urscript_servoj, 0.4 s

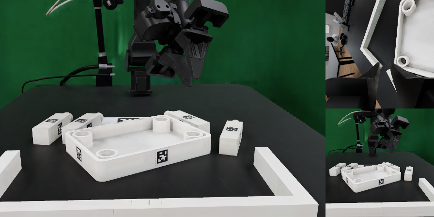R joints 7 94 63 -14 1 73, 445 54 127, 70 7 -71, -64 -38 -66, 20. Camera 1009 -67 230, -96 13 -26, 13 99 1
servoj([0.1279, 1.6470, 1.0992, -0.2500, 0.0215, 1.2657])
rq_move(197)

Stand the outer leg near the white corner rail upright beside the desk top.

servoj([0.2060, 1.6856, 1.1522, -0.3564, 0.1005, 0.5936])
